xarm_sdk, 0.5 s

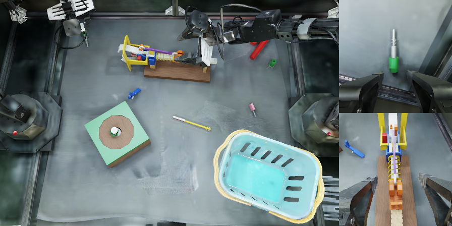R 214 -12 120, 8 85 -53, 100 -9 1, 61. L 363 342 33, 3 1 -100, -30 95 0, 40. Camera -248 -5 862, 32 2 -95, 2 -100 -2
right.set_servo_cartesian([214.3, -11.8, 119.9, 178.8, -58.1, 86.0])
right.set_gripper_position(846)
left.set_servo_cartesian([362.6, 342.0, 33.3, -179.8, 1.7, -162.5])
left.set_gripper_position(552)

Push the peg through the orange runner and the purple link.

right.set_servo_cartesian([214.1, -11.7, 119.8, 178.8, -58.1, 85.9])
right.set_gripper_position(850)
left.set_servo_cartesian([361.2, 339.8, 17.7, -179.9, 1.6, -162.6])
left.set_gripper_position(558)
